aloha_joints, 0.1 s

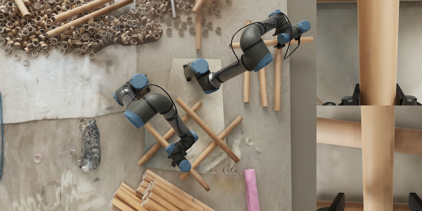R joints -163 -119 -88 -64 92 26, 63 -882 82, 1 0 -100, -99 16 -1, 87. L joints 115 -114 -99 -55 89 175, -605 85 58, 1 0 -100, 50 -87 0, 46. Camera -211 247 1663, 1 -7 -100, -25 -96 7
[2.010, -1.995, -1.729, -0.968, 1.558, 3.058, 0.53, -2.851, -2.074, -1.529, -1.124, 1.597, 0.447, 0.99]

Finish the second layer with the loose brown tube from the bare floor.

[2.010, -2.002, -1.737, -0.953, 1.558, 3.058, 0.85, -2.852, -2.096, -1.555, -1.077, 1.597, 0.446, 1.00]
